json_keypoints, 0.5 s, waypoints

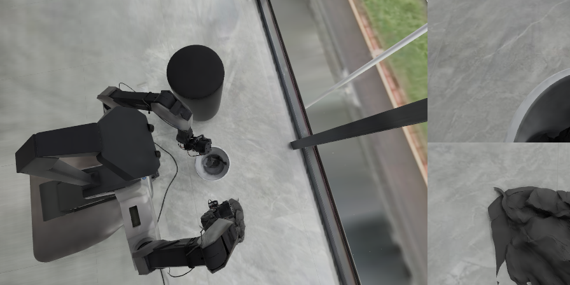R 280 -326 299, 14 -16 -98, -2 -99 15, 78. L 344 44 309, 50 -1 -86, -2 -100 0, 60. Camera 331 -94 1205, 5 16 -99, 95 -31 0
{"right": {"points": [262.8, -307.3, 416.2, 281.2, -277.3, 291.3, 279.0, -374.6, 306.5]}, "left": {"points": [284.2, 45.2, 412.6, 343.6, 4.0, 308.9, 345.1, 83.6, 308.7]}}

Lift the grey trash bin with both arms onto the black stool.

{"right": {"points": [315.8, -173.3, 429.7, 337.6, -123.5, 311.6, 335.6, -223.5, 311.4]}, "left": {"points": [284.0, 45.2, 412.6, 343.5, 3.7, 308.9, 344.9, 84.0, 308.7]}}
